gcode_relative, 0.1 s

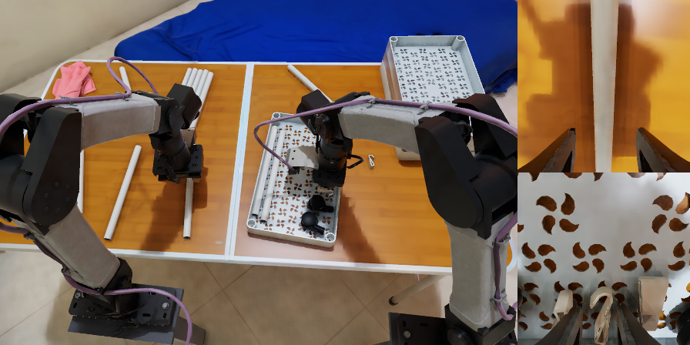R 314 -78 18, 1 0 -100, 100 -10 1, 22. L 279 243 41, 0 0 -100, 17 -99 0, 40. Camera -78 0 731, 49 10 -87, 11 -99 -5

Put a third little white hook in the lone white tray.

T1 G91 G1 X-0.8 Y-0.7 Z12.6 A0.1 B-0.1 C-0.3 S21.3
T2 G91 G1 X-0.4 Y0.1 Z-5.9 A0.0 B0.2 C0.0 S40.1
